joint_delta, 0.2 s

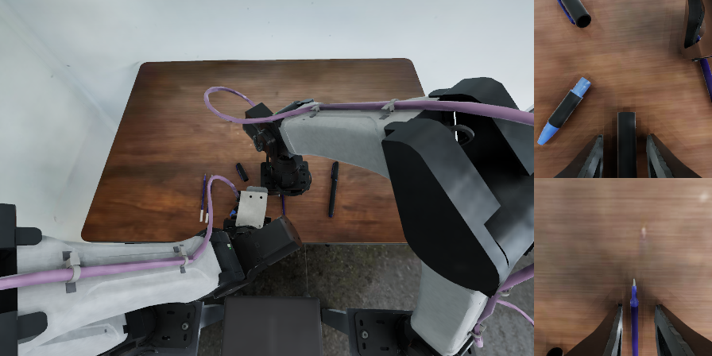R joints 39 119 78 -50 0 37, 284 -18 13, -1 -1 -100, 5 -100 1, 22. L joints -62 92 29 -4 -33 -51, 212 50 14, 64 -2 -77, -6 -100 -1, 29. Camera 53 1 555, 44 4 -90, 4 -100 -3

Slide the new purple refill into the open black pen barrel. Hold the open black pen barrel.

R501498484511500500497 L501501500498506501495
